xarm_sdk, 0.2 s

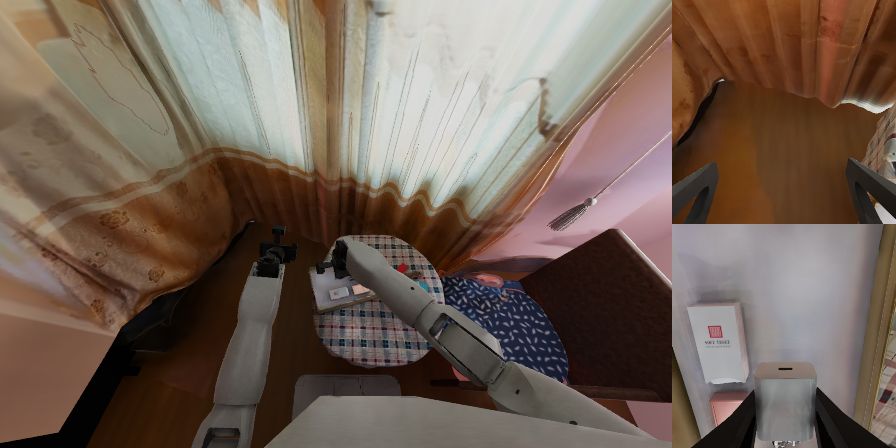R 536 43 93, -2 10 -99, 97 23 0, 37. L 599 279 222, 77 6 -63, -3 -99 -14, 89. Base. Camera 158 59 953, 60 0 -80, 0 -100 0
right.set_servo_cartesian([535.6, 42.9, 92.7, -179.9, -6.0, 103.3])
right.set_gripper_position(350)
left.set_servo_cartesian([599.1, 278.6, 222.4, -167.7, -49.8, -11.4])
left.set_gripper_position(845)
base.move(0.0, 0.0, 0.0)

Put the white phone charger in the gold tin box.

right.set_servo_cartesian([531.8, 52.6, 71.5, -178.9, -5.7, 104.2])
right.set_gripper_position(308)
left.set_servo_cartesian([599.4, 278.6, 222.6, -167.7, -49.8, -11.4])
